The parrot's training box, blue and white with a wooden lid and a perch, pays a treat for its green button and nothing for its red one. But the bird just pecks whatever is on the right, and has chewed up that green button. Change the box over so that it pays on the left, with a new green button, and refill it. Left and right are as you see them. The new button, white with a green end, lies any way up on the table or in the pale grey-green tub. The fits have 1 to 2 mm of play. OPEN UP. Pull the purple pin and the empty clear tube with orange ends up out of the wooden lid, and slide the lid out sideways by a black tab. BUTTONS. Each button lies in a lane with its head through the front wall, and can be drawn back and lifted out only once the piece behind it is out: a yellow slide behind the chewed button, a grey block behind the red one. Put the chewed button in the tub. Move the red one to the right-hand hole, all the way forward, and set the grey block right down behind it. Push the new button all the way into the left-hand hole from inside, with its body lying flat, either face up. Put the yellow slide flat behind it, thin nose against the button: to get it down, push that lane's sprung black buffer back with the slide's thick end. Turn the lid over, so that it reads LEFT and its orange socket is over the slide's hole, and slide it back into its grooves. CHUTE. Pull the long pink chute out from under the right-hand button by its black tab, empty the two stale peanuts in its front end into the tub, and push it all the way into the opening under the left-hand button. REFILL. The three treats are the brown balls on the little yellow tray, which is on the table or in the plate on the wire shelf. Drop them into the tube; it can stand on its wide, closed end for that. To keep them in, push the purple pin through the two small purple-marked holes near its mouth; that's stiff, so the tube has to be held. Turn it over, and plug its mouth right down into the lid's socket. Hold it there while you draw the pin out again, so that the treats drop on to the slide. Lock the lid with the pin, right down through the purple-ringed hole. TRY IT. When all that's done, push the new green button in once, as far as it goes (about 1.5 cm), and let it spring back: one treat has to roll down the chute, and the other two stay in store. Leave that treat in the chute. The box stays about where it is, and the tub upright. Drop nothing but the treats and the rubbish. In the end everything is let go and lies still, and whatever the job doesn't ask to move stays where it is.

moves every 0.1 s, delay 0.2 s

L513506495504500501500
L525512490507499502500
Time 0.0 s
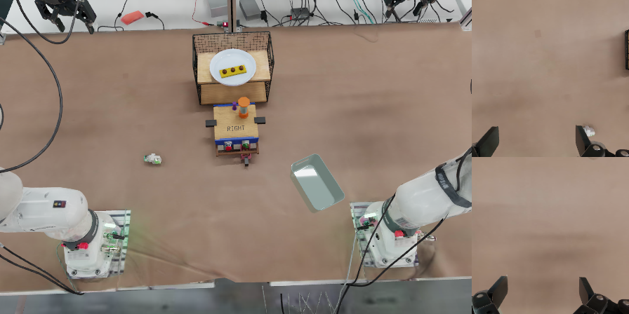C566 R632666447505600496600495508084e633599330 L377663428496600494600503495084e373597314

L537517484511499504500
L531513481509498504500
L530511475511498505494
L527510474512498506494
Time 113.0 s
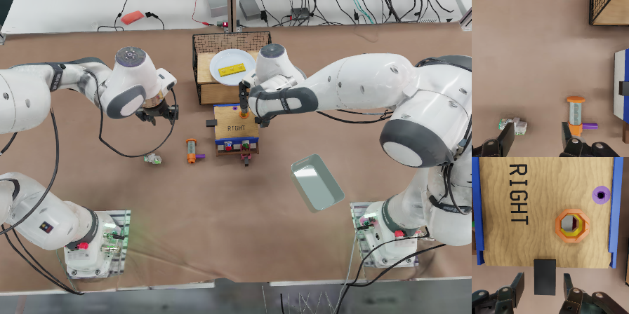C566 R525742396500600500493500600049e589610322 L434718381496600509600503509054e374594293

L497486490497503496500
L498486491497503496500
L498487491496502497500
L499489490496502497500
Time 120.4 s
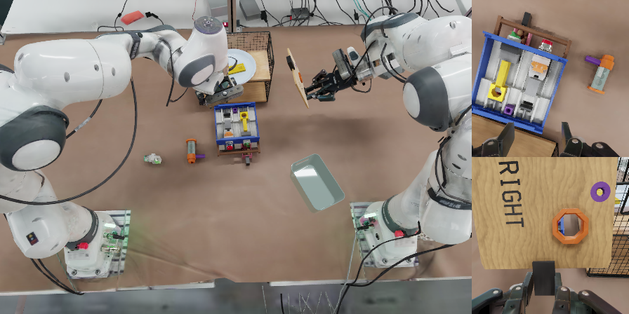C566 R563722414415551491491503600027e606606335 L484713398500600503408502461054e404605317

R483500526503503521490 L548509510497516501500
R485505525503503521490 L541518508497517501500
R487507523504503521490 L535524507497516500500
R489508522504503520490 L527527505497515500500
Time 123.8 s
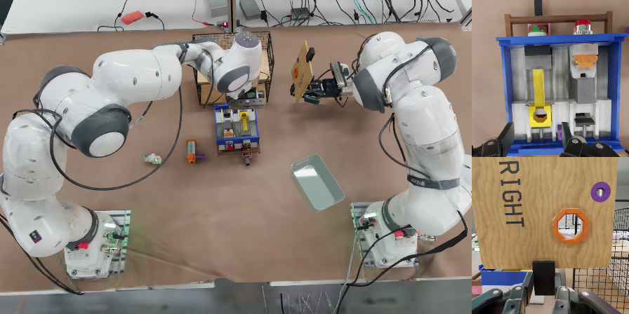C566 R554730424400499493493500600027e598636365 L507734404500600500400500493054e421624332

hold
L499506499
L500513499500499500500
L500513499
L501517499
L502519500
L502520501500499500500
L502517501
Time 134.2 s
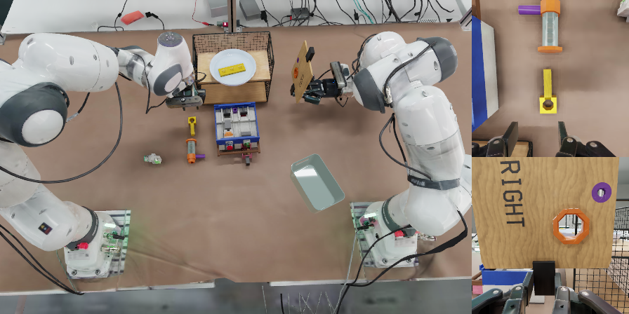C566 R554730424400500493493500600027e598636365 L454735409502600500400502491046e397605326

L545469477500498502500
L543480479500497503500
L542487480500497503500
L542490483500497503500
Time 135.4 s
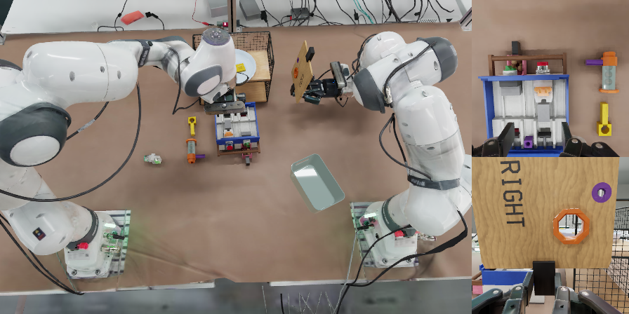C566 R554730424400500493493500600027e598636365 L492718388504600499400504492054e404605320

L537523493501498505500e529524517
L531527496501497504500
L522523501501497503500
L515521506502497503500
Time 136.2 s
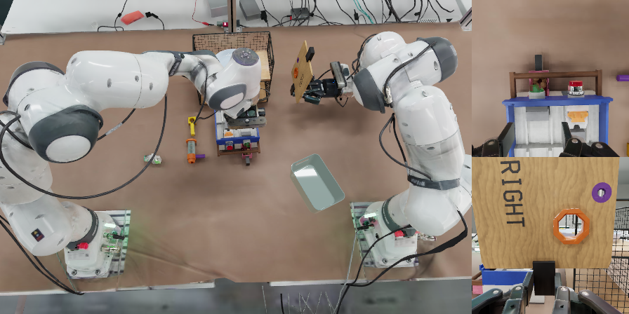C566 R554730424400500493493500600027e598636365 L507730382501600497400501493054e414613325

L508512505503497502500
L508511505503497502500
L508511505503497502500
L508511505503498502500
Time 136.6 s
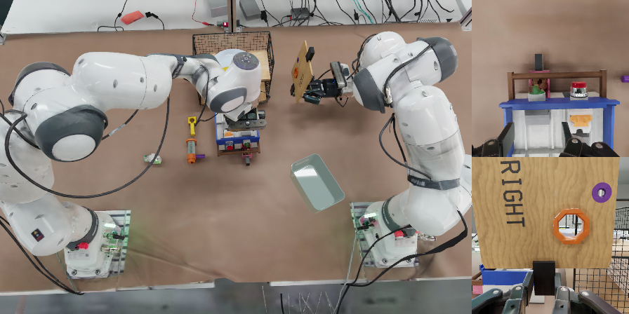C566 R554730424400500493493500600027e598636365 L507733382501600497400501492054e415615326

L508508506503498502500
L507506506503498502500
L507503506503498502500
L507501506503498502500
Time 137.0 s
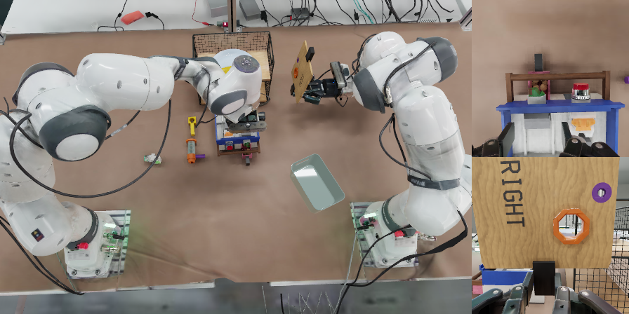C566 R554730424400500493493500600027e598636365 L507736382501600497400501492054e416616327

L507501506503498501500
L507501506503498501500
L507502505502498501500
L505502503
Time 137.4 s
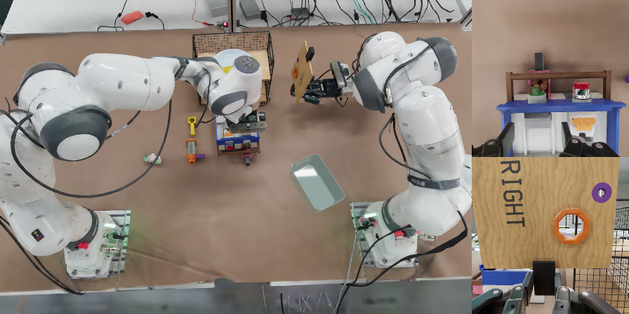C566 R554730424400500493493500600027e598636365 L508736382501600498400501492054e416616327

L502502502
L499501502
L497499502
L496498501
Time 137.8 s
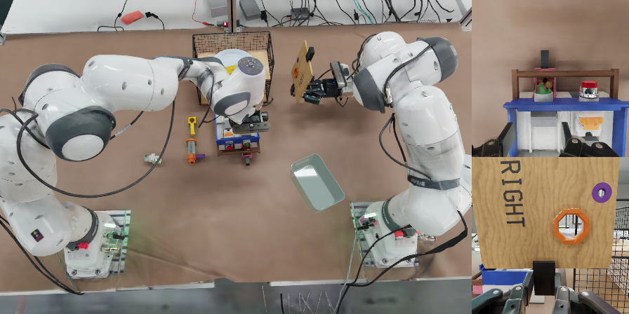C566 R554730424400500493493500600027e598636365 L510737383501600499400501490054e417618328

L497498500
L497498498
L498498498
L498498498
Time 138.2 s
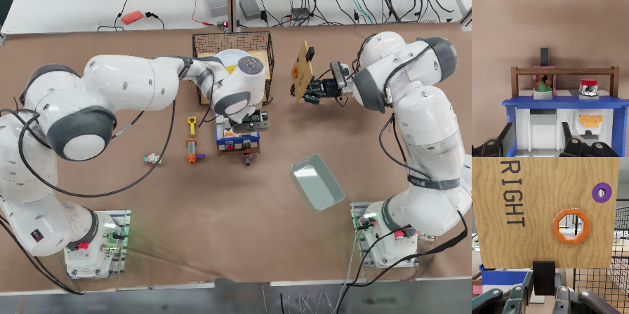C566 R554730424400500493493500600027e598636365 L509737384500600500401500490054e418618328

L498498499
L498498499
L498498499
L497503499
L496508499
L497514499
L497518498
L498521498
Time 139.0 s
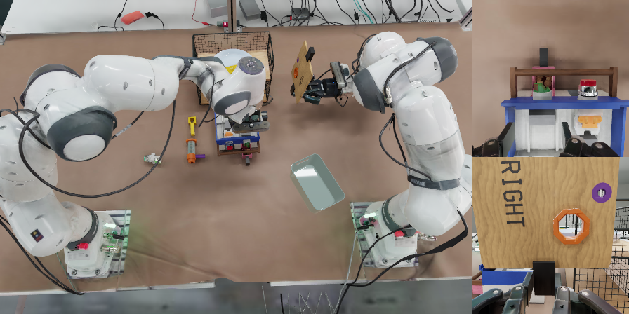C566 R554730424400500493493500600027e598636365 L509737384500600499400500490054e418618328

L500519499
L501518500
L502517500
L502517501
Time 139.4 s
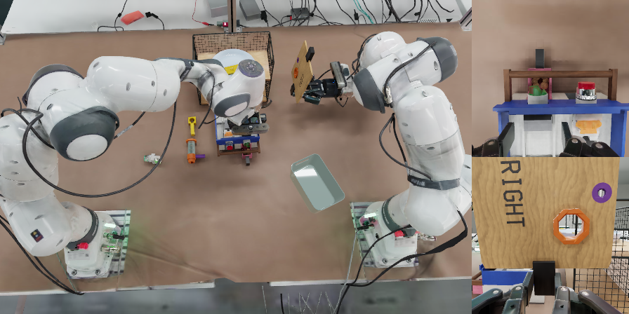C566 R554730424400500493493500600027e598636365 L508740383499600499401498490054e418619328

L502517501
L502518501
L502515500
L502512500
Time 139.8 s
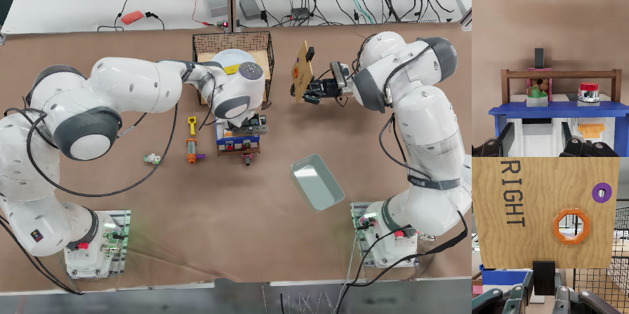C566 R554730424400500493493500600027e598636365 L508743383499600498401498490054e419620329

L502509500
L502508500
L502507501
L501507500
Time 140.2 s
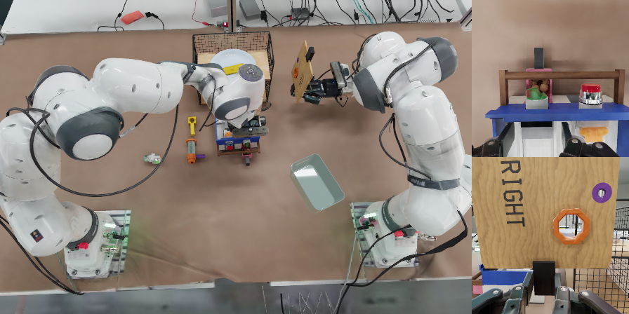C566 R554730424400500493493500600027e598636365 L508745383499600499400499490054e420621329

L500506500501500500460
L499503500501500500460
L500501500501499500460
L500499500500499500462
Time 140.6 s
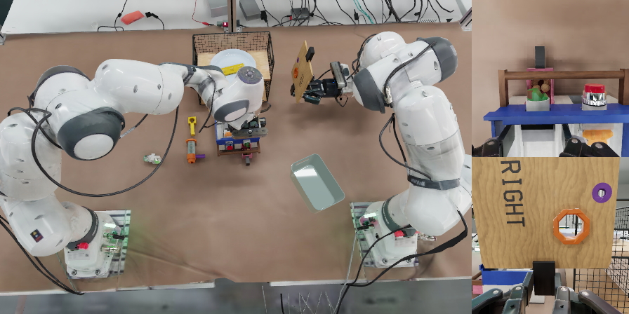C566 R554730424400500493493500600027e598636365 L508746383500600500400500491046e420621330

L500499500500499500462
L499499500500500500462
hold
hold
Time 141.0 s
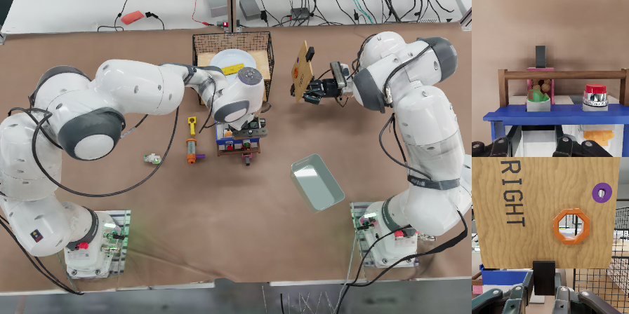C566 R554730424400500493493500600027e598636365 L509747383500600500400500490039e420621330

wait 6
L499499506
L499499513
L499499519
L499499524
L499499526
L499500529
L500500524
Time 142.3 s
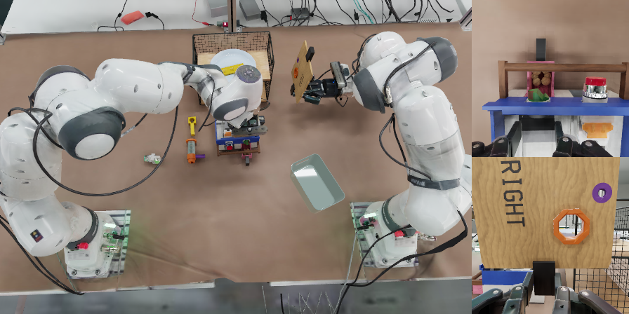C566 R554730424400500493493500600027e598636365 L508746386500600501401500489039e420621330

L502501516498502501490
L503502509498502501490
L503503505497503502490
L503490504497503502490
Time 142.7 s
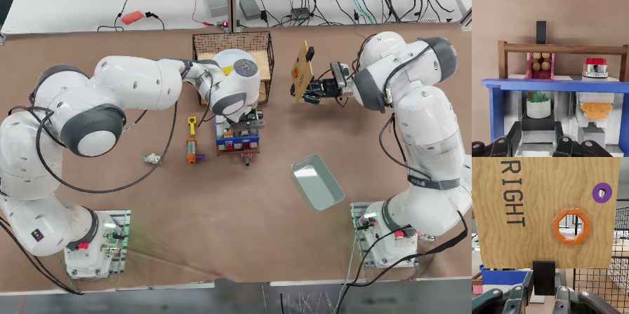C566 R554730424400500493493500600027e598636365 L507746392501600502401501488039e420622332

L503477504497503502490
L503465504498502501490
L504456503
L508446495
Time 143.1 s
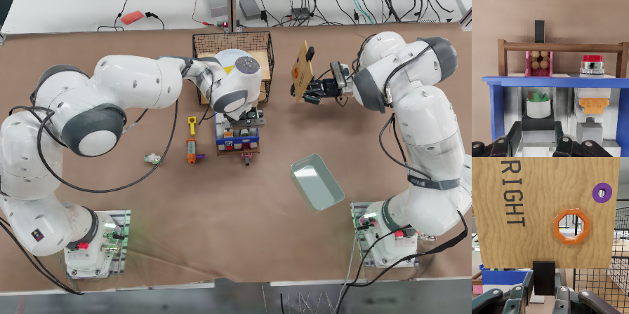C566 R554730424400500493493500600027e598636365 L507743393499600501401499489039e419622332

L512439487
L521447477498502499490
L530458468498502499490
L534471464
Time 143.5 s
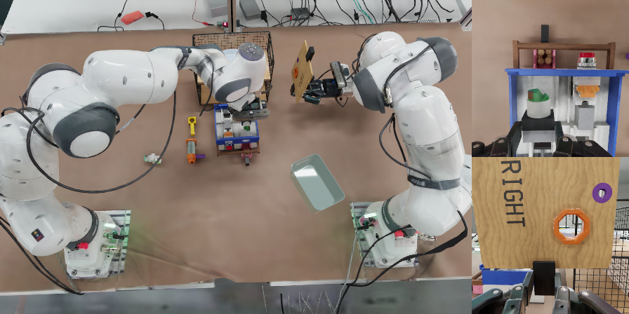C566 R554730424400500493493500600027e598636365 L509731393499600502401499489039e418619329

L538483462499503499490
L540489463501506498490
L541492466502508497490
L542495468504510497490
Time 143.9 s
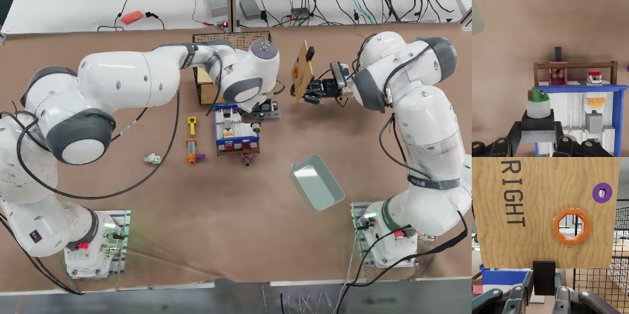C566 R554730424400500493493500600027e598636365 L518722384500600502400500494039e419618326

L544497470504510496490
L546499471505511496490
L547500471505511496490
L548501471505511496490
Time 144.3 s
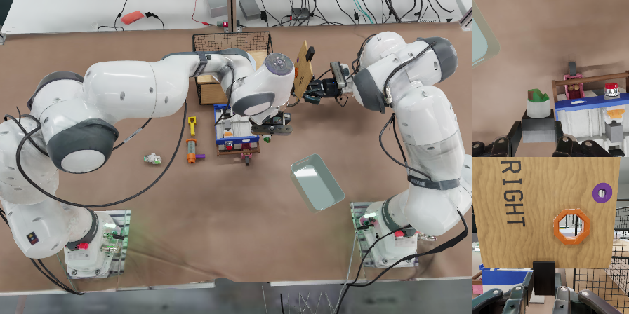C566 R554730424400500493493500600027e598636365 L528720374502600506400502505039e422618322

L549501470505511496490
L549501470505511496490
L549500470505511496490
L549500471505511496490
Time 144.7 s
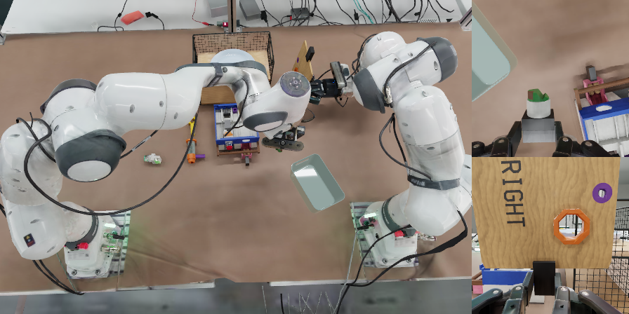C566 R554730424400500493493500600027e598636365 L539720365506599512402503518039e427621319

L549501471506511496490e523526497
L549502471506512496490
L549503470505511497490
L549506470505510497490
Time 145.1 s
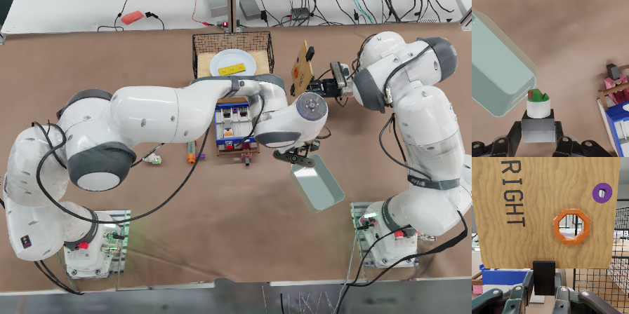C566 R554730424400500493493500600027e598636365 L551720356509598518405503531039e432625316

L548508471505510497490
L545509472505510498490
L535507480503508499490
L528511487503507499490
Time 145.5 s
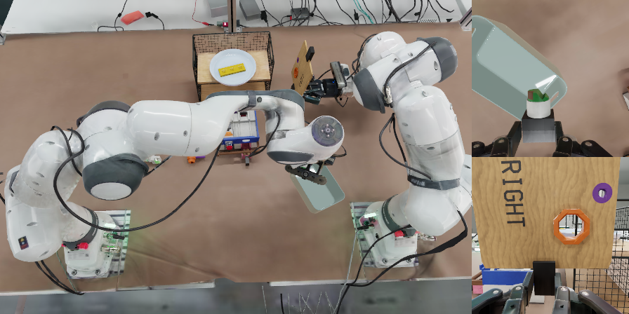C566 R554730424400500493493500600027e598636365 L563722346514596523409503542038e438632313

L522513493503506500490
L518514496503506500490
L517512496503506500490
L516510497503505499490
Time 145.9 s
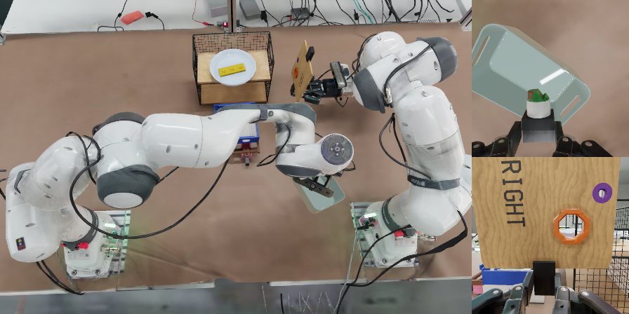C566 R554730424400500493493500600027e598636365 L570726341516595526412502548038e442638311

L516507497502505499490
L515506497502504499490
L515506498502504499490
L515506498502504499490
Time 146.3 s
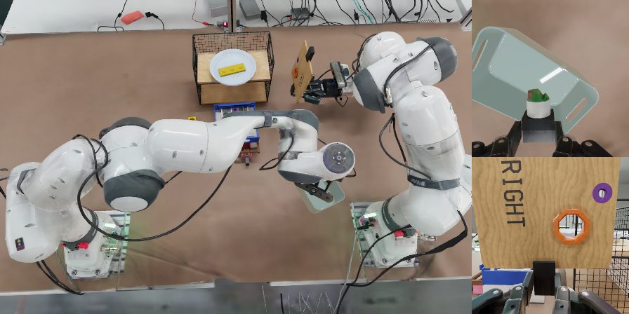C566 R554730424400500493493500600027e598636365 L572730340516595528414500551038e444641310

L514506498502504498490
L513504499501503498490
L511501500500503498490
L510499501
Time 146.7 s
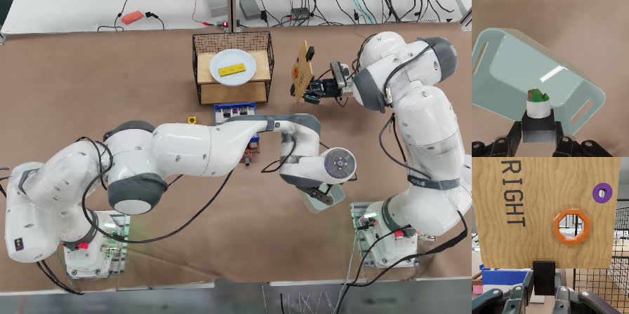C566 R554730424400500493493500600027e598636365 L573732339517594529415499553038e445643309

L510498502
L509498502
L509499502
L507500501
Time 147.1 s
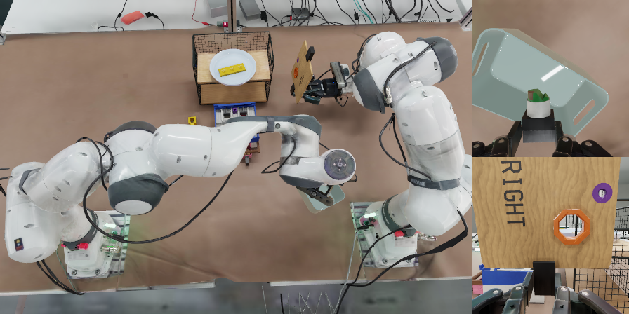C566 R554730424400500493493500600027e598636365 L574732338517594529416499553038e445644309

L505501500
L503501500
hold
hold
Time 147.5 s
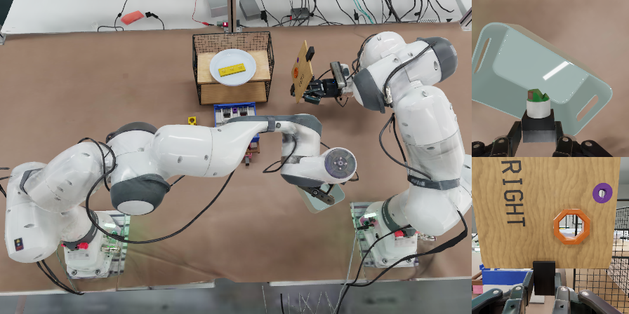C566 R554730424400500493493500600027e598636365 L575732339519594529416500555038e446645309

L500499498
L499499498
L499500498
L499500498
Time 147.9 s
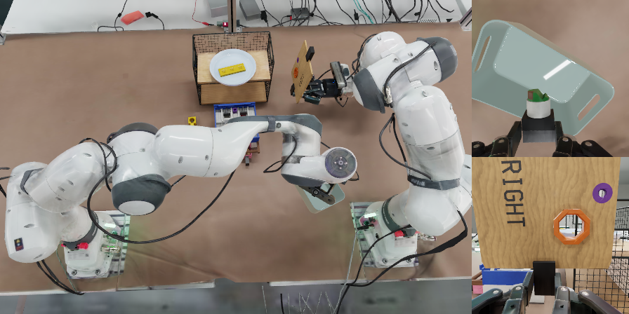C566 R554730424400500493493500600027e598636365 L576732339519594529416500555038e446646309

L499500498
L498500498
L498500499
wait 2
L498509487
L499519476
L499526467
L498535473
L498536484
L498534497501497499490
L499528505502497499490
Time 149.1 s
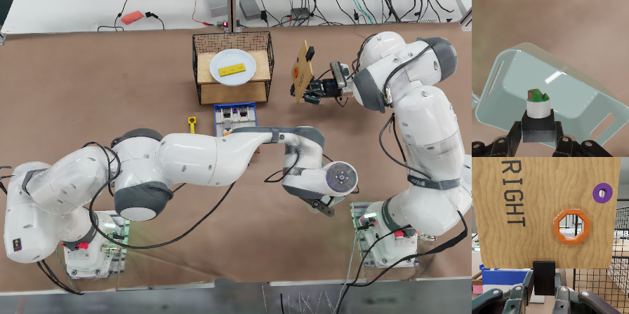C566 R554730424400500493493500600027e598636365 L577738330518595527418500557038e448648307

L499521508503497499490
L501515506503497498490
L502511505503498498490
L503509505503498498490
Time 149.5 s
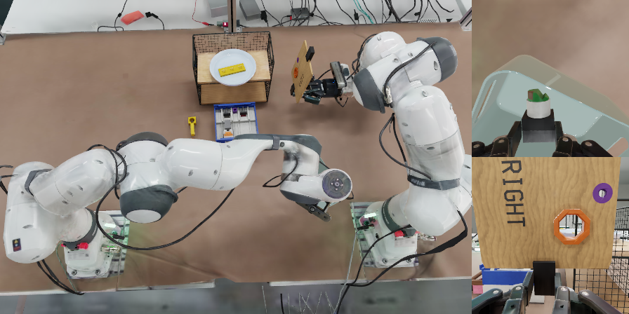C566 R554730424400500493493500600027e598636365 L575748329517595526417499556038e449652307

L503509505503498498490
L503510505503498497490
L504510505503498497490
L503509506503497498490
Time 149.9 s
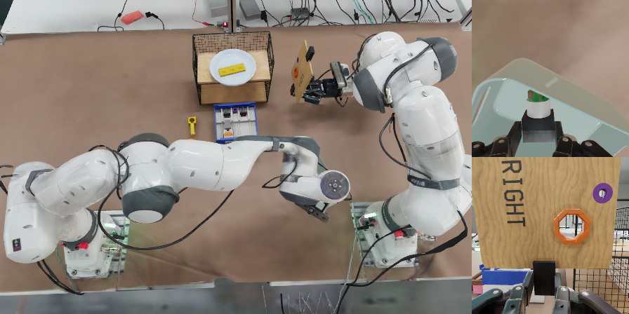C566 R554730424400500493493500600027e598636365 L575751329517595526417500556038e449654307

L503506505503497498490
L503502505503497498490
L504500505504498497490
L505499506504498497490
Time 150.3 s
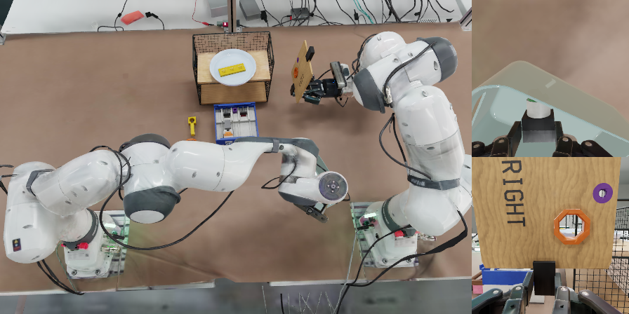C566 R554730424400500493493500600027e598636365 L575753329517595525417500556038e450655307

L504499506504498498490
L502500504502498499490
L502501502501499499519
L502501502501499499519
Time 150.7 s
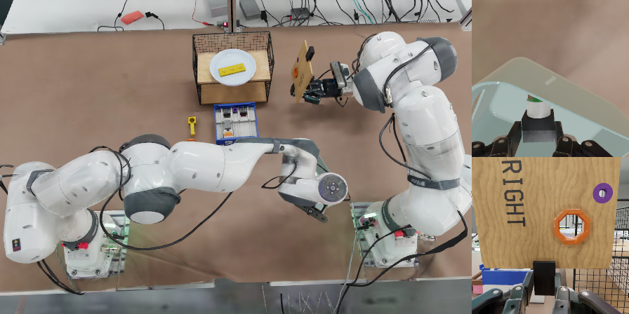C566 R554730424400500493493500600027e598636365 L576753330518594528417500555038e450655307

L501501502501500499519
L501500501500500500514
hold
hold
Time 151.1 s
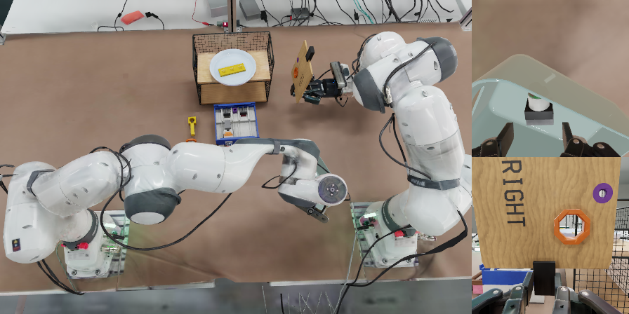C566 R554730424400500493493500600027e598636365 L576753330519594529416500555057e450655306

hold
L499501499
L498501499
hold
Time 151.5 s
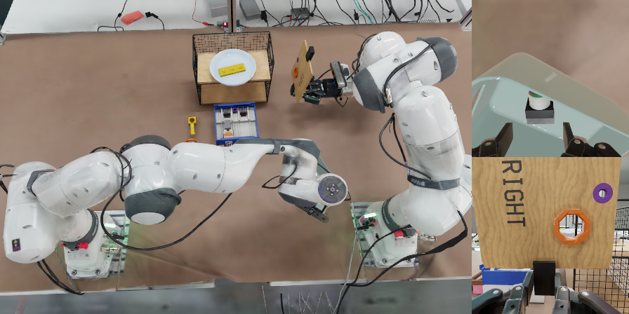C566 R554730424400500493493500600027e598636365 L576753331519594529416500554057e450655306

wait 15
L500476500
L500454500
L498433501
L494421502
L483422510
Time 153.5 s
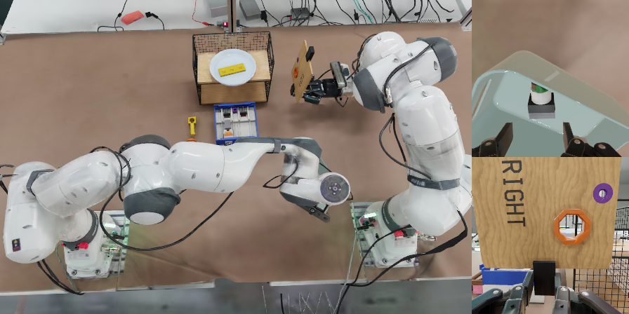C566 R554730424400500493493500600027e598636365 L577748330519594529416500555057e449653306

L472429517
L460454523498499501500
L451474527498498502500
L446489528497497502500
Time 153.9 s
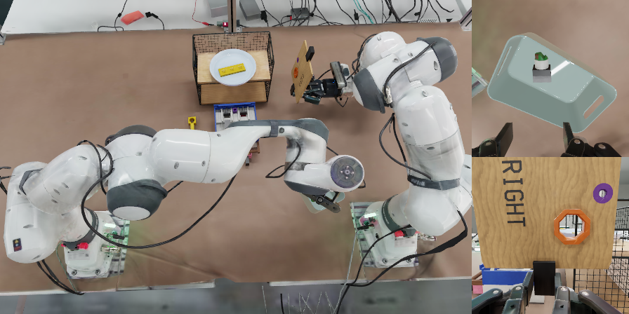C566 R554730424400500493493500600027e598636365 L576724334520593530416500555057e445642307

L458497518497498501500
L458499517495495500500
L458499517494493500500
L454498521493490499500
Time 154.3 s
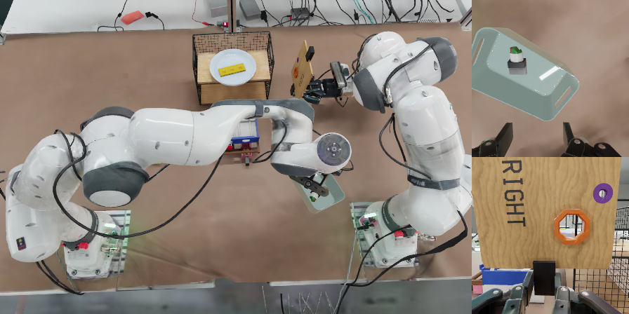C566 R554730424400500493493500600027e598636365 L565719342517594529415499552057e438631311

L463497517494492499500
L461497519494491498494
L459497519494489499494
L455498522493488499494
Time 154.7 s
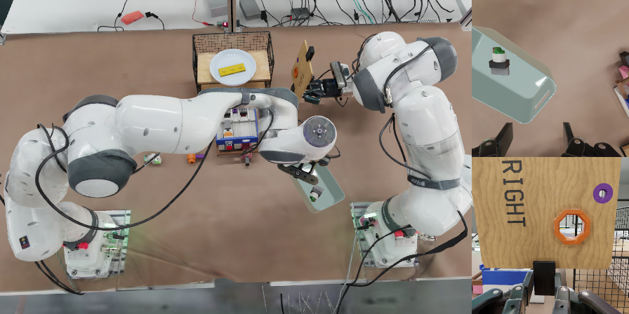C566 R554730424400500493493500600027e598636365 L556718349514596524411501546057e432625314

L464498516495490499500
L462498518495489498500
L461498519494488499500
L456499522493486499500
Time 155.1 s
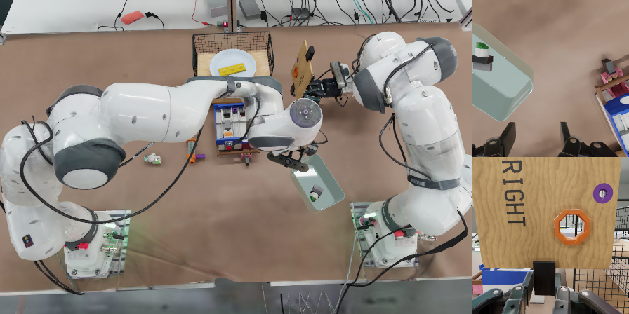C566 R554730424400500493493500600027e598636365 L546718355511597520407502538051e427620316

L464498518495489499500
L462498519495489499494
L461497519495488499494
L456498522494487500494
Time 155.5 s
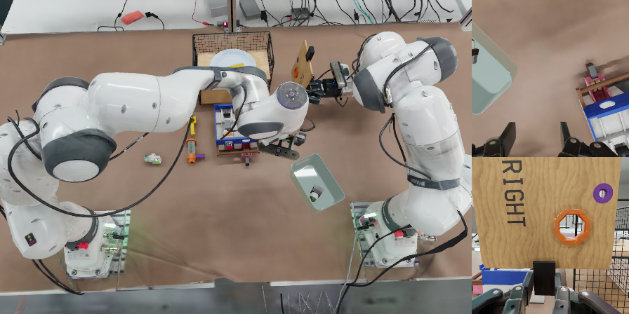C566 R554730424400500493493500600027e598636365 L537718362508599515404503528051e423617318

L464497517496489500500
L461497519496489500500
L459497520495488501500
L453498523495487502500
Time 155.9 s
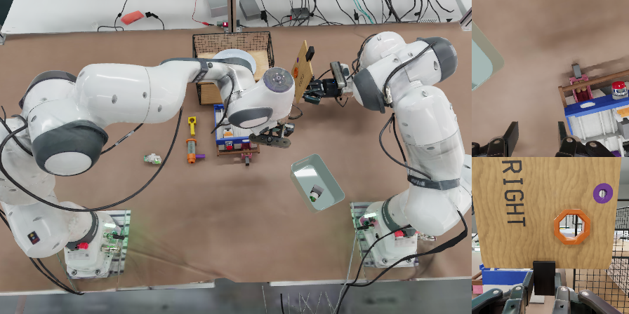C566 R554730424400500493493500600026e598636365 L529719369506599511402504518045e418614320

L461497519496489502500
L460498521496489502500e479488503
L458498521496488502500
L454499524495487502500
